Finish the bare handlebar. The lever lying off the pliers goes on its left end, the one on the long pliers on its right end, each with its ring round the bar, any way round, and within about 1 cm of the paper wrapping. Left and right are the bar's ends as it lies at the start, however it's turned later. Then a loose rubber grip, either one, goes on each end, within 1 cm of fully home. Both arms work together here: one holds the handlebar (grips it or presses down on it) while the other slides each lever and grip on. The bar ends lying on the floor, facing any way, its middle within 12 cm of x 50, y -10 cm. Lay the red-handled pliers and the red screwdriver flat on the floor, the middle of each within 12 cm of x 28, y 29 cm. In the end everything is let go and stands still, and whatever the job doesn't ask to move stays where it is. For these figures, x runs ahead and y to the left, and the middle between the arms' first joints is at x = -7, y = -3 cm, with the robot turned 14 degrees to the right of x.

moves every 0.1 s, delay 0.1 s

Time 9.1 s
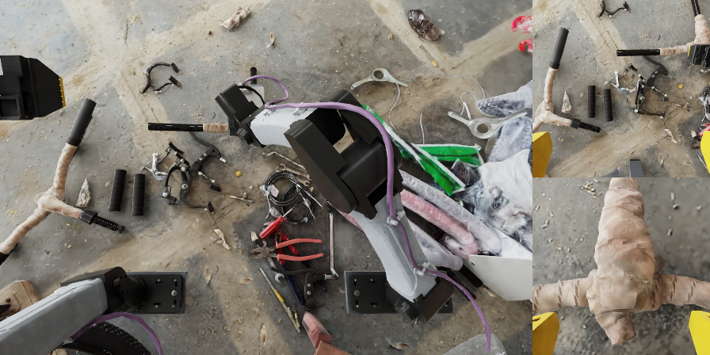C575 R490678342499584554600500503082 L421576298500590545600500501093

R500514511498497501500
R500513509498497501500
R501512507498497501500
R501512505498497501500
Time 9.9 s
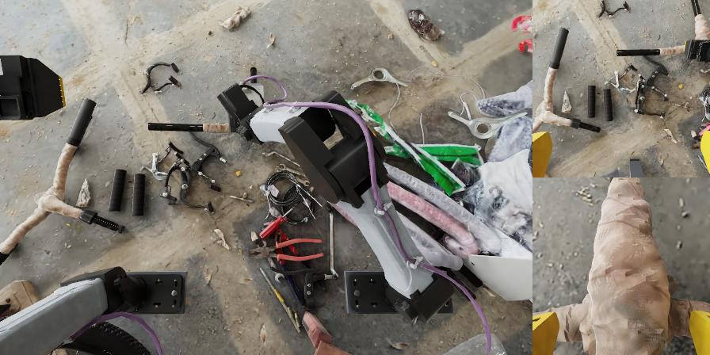C575 R490684347499584555600500503082 L421576298500590545600500501093

R502507502497497501500
R502505499497497501500
R501505499497496501500
R501505499497496501500
R501504499497496501500
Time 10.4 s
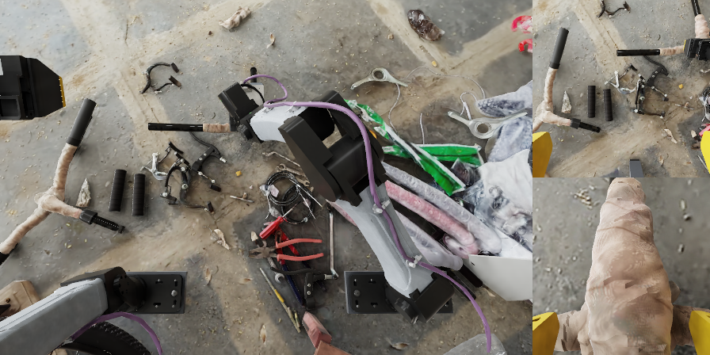C575 R490685347498584554600500503082 L421576298500590545600500501093

R502504499498497500500
R502504499
R500503498
R500503497
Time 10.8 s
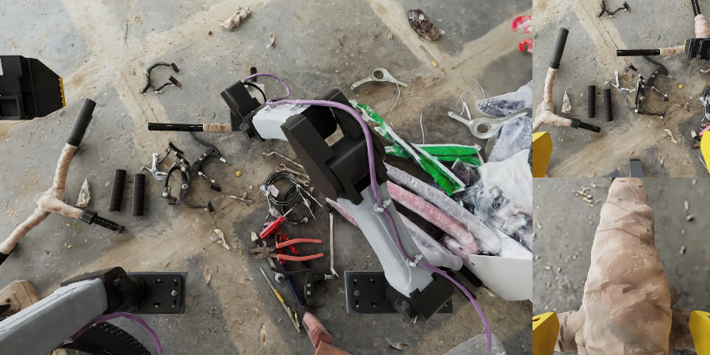C575 R490685347496585553600501506082 L421576298500590545600500501093

R501502498
R501502498
R501502498
R501502498
R501502498
R501502498
R501501498
R501501498
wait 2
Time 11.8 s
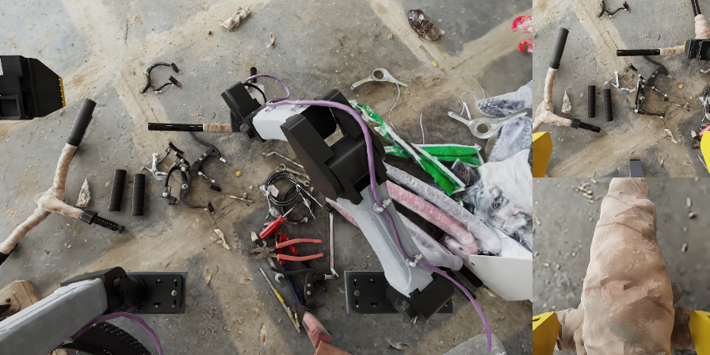C575 R490686347496585552600501506082 L421576298500590545600500501093

hold
hold
R501499500500501500460
R501499501500501500460
R499491503500501500460 L503513507498503501500
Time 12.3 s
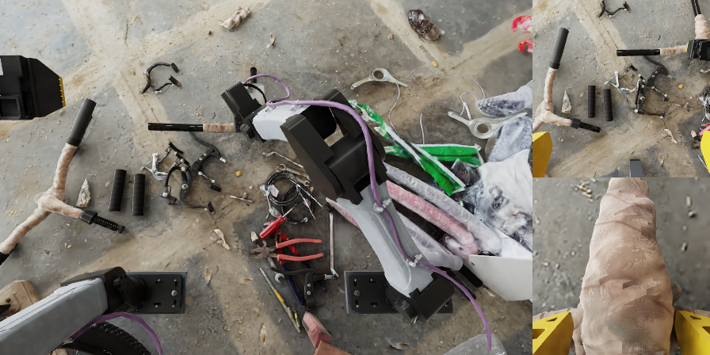C575 R491686347497585553600500506046 L421576298500590544600500501093

R497483505500500500460 L506525514497506501500
R495475507500500501460 L508536521496508502500
R495466507500500501460 L509538526496510503500
R494456507 L508537529497511504500
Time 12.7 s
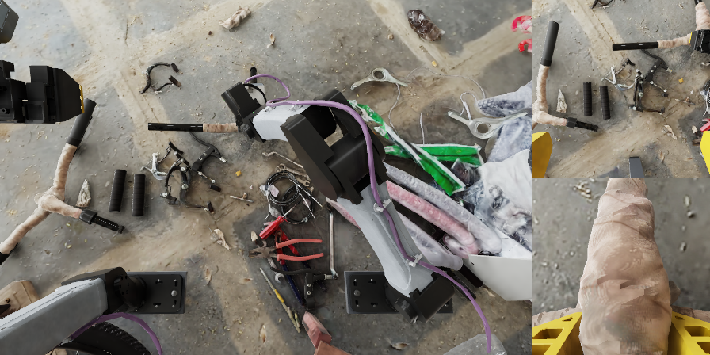C575 R491686347497585552600500506046 L424586302503592538600499496093

R494446508 L507535530498511504500
R495438507 L507536529499511504500
R496429507 L508537528499512504500
R494431511505500502490 L506524520500509504500
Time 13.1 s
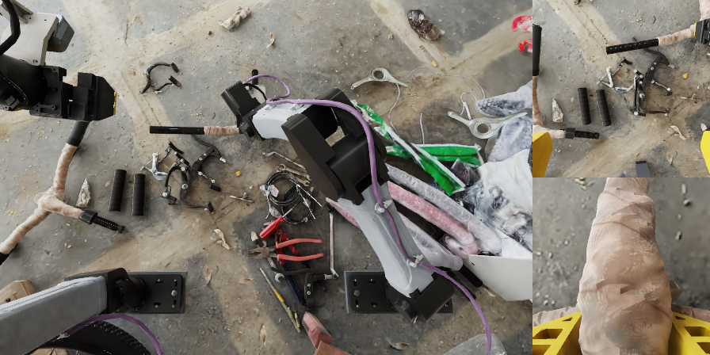C575 R493686343500589546600497506046 L426599309504594533599500486093

R490431517508500504490 L503511513501506503500
R485431524511501506490 L500501508502504502500
R483431527512501507490 L500499504502503502500
R483431528513501508490 L500500502501503502500
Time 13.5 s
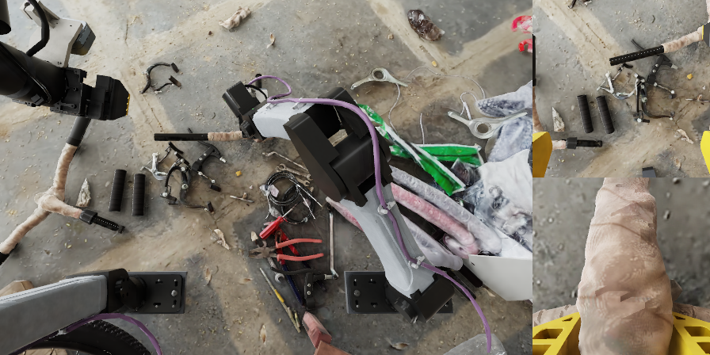C575 R495686341502591542600494506046 L427601312504594533598502482093

R483431528513500508490
R482432529513500508490
R481435530514501509490
R482432529514501509490 L504513507498503501500
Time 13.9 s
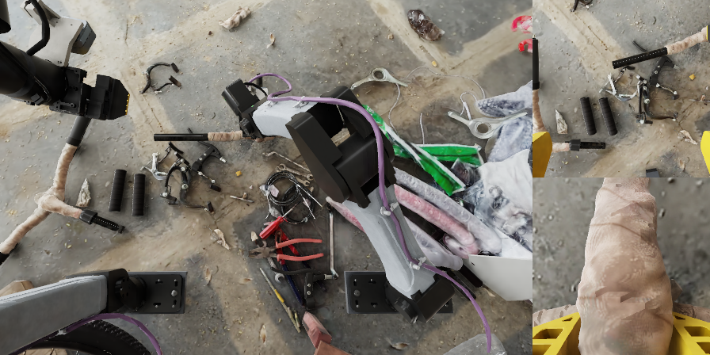C575 R494680341502590543600495506046 L427601313503594534598504480093

R488435522510497507490 L507527513496506501500
R496442514505493504490 L509539517495508502500
R503452506500489501490 L508545519494509502500
R509463499496487499490 L508542520496509502500
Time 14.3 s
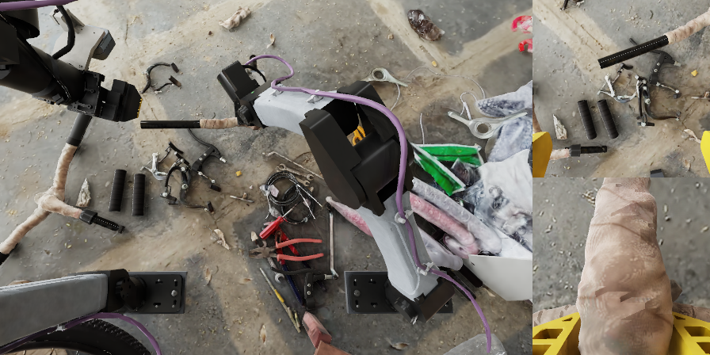C575 R493667344497589546599498511046 L430612316505596528596503473093

R513471493494486498490 L508539521497509502500
R514475489493485497490 L508540520497509503500
R513474488492484498490 L509541518496510503500
R512473487492484498490 L509543517496510503500
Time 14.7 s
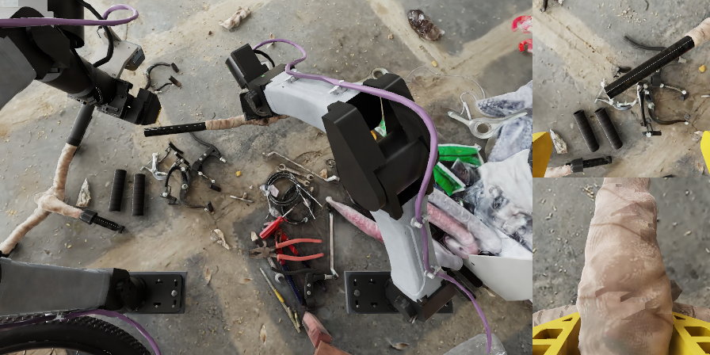C575 R499660342497593537597494524046 L433626323505597522592504462093

R512472488491484499490 L509543515496509502500
R512471489491483499490 L510543511496509502500
R512469489491483499490 L512544508495510502500
R510467491491483499490 L512543506495510502500
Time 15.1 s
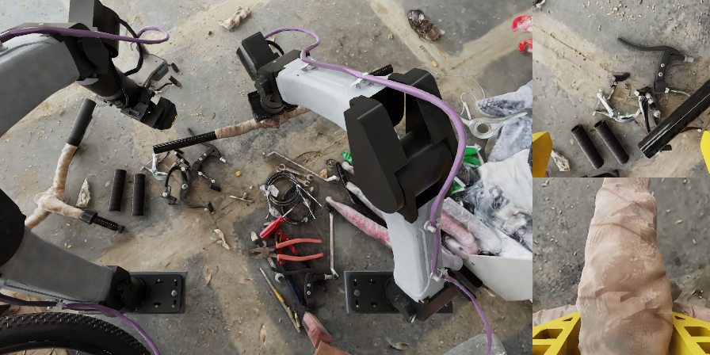C575 R504657338497596528593492536046 L436638326504598517589504454093

R508464493492483500490 L514543502495510503485
R507461494492483501490 L515544498494509503485
R508462492491484501490 L515543496494509503492
R509463489490484500490 L515543493494509502485
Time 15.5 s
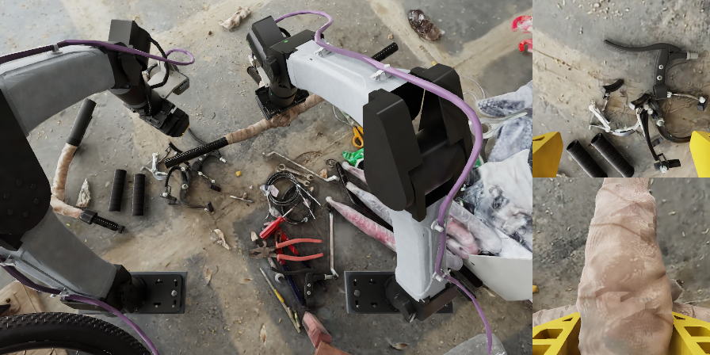C575 R508650338497598521586492550046 L442652327503599512583504444079

R511465486489484500490 L516543489494509502486
R512469483488484500490 L515540488494508502493
R508475482489488500490 L511531490495506502500
R504481484491492501490 L509526491496505502486
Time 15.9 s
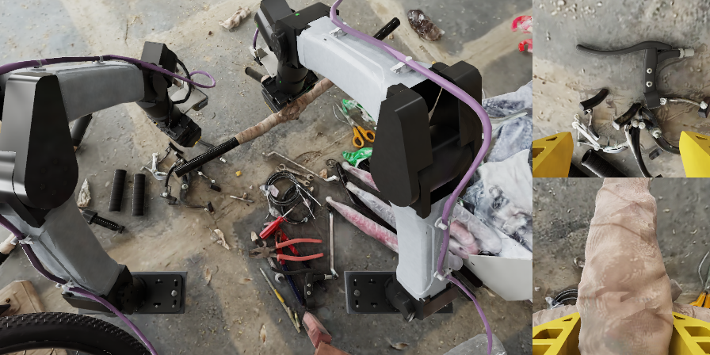C575 R512642338499599514579492561046 L447664324502600507577502436062

R500486485493495503490 L507523491496504502486
R498490487494496503490 L506523490495503502493
R497490488494498504490 L506522489495503501500
R497490489495498504490 L504520488495502501500
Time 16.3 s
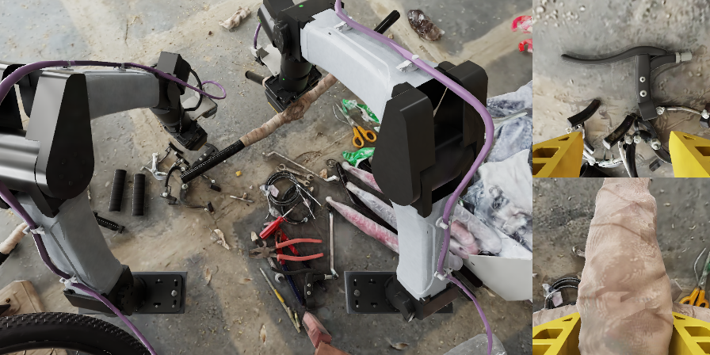C575 R513642337499599512577493563046 L450669324502600506574503433052

R497490490495499504490 L502516489495502501500
R497490492496499504490 L502515490495502501500
R498491494497500503490 L502515489495502502500
R499493497 L502514490495501502500
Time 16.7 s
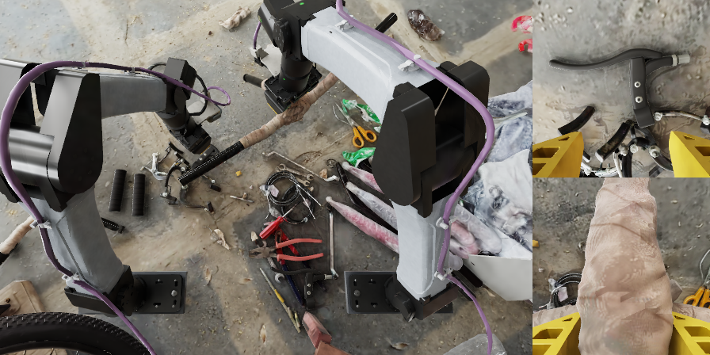C575 R512640335497600509576497564046 L451672323501600505572503431052

R500496499 L502514490495501501500
L500512490495500501500
R500502500 L499509491496500501500
R500503500 L499506492496500501500
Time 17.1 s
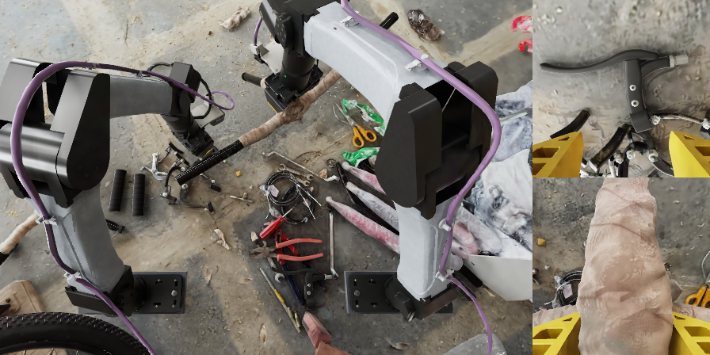C575 R512639335496600509577498564046 L452674323501600505571503430052

R500503500 L499506492496500501500
R500503500 L498506491495500501500
R500503500 L498506491495500501500
R500503500 L498505492496500501500
R500503500 L498502494497499500500
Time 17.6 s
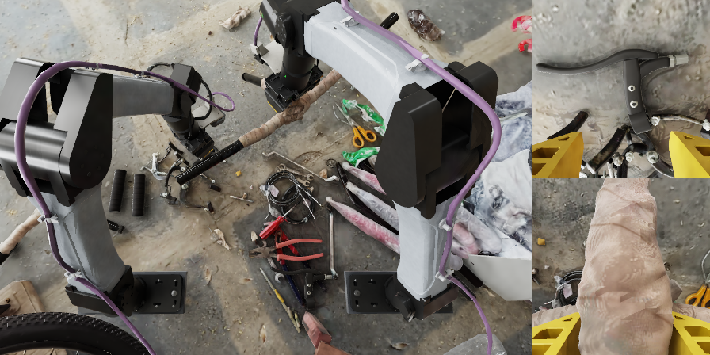C575 R512639335496600509577498564046 L452675322500600503571502430052

R500503500 L499500495
R500503499 L499500495
R500503499 L499500496
R500503499 L499500497
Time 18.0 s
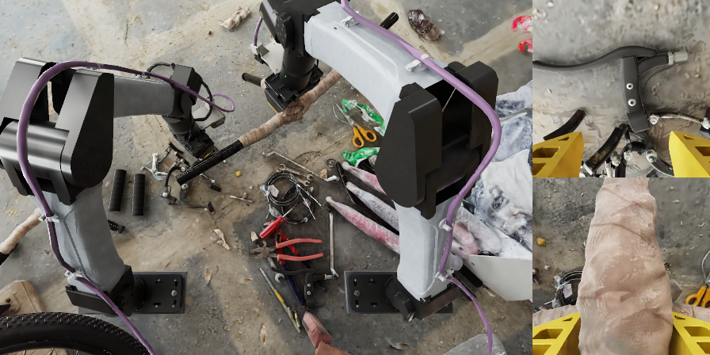C575 R512639335496600509577498564046 L452676321500600502571501430052

R500503499 L499500498
R500502499
R500502499
R500502499
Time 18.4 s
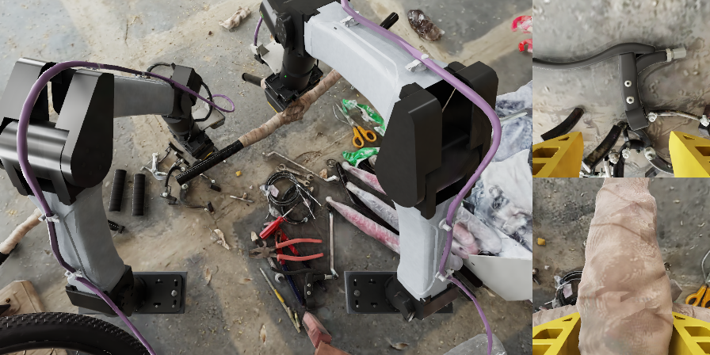C575 R512639335496600509577498564046 L452676321500600501571501430052

R500502499 L500515500499499501500
R500502500 L500530501499497501500
R500502500 L500535502499497501500
R500502500 L502534508502497500500
R500502500 L504525516506497499500
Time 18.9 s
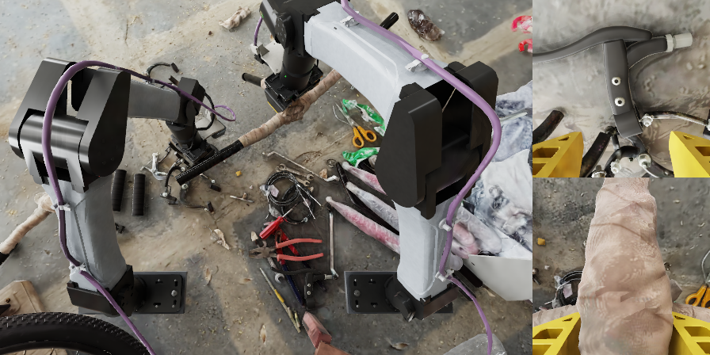C575 R512639335496600509577498564046 L451686315498600493572496431052

R500502500 L505519521508498498500
R500502500 L505517521508498498500
R500502500 L505514520508498498500
R500502500 L504512519508498499500
